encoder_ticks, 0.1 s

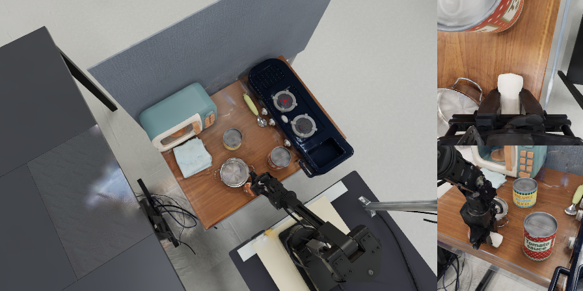R joints 6 -1 52 3 31 -95, 222 26 30, 15 2 -99, -98 -13 -15, 18. Camera 216 176 889, 21 -12 -97, -50 -87 0
2111,2032,2644,2081,2396,968,18

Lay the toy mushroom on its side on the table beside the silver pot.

2108,2063,2645,2083,2384,965,14
